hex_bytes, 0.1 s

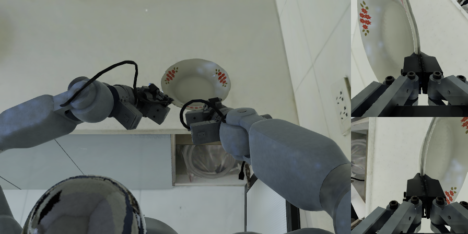R 85 813 447, -17 76 62, -15 -64 75, 3. L -10 823 478, 61 69 39, -46 71 -53, 4. Camera 1327, 0 89 46, 100 0 0

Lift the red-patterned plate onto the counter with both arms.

81B80A8B67888247BAFFF77A83984B85379E825FFF
